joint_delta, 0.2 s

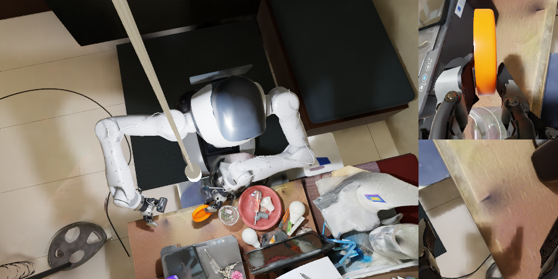R joints 13 14 -28 -102 -64 -43 -7, 352 -426 122, 48 48 -73, 86 -40 31, 120. L joints 29 -73 -10 -110 68 7 -43, 371 -181 219, 49 -76 -43, -83 -26 -49, 20. Camera 379 -169 1550, -25 5 -97, 21 98 0

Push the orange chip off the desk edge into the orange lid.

R500500500500500500500501 L452414617589658483484483
